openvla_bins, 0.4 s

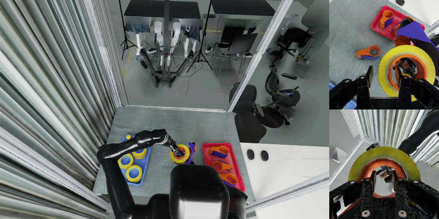R 90 271 992, -54 -72 -43, -51 69 -52, 33. L 70 220 994, 52 42 74, 46 60 -66, 46. Camera 1284, 2 -62 -78

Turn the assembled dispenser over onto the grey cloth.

128 128 129 128 129 128 211 131 136 137 126 126 124 5
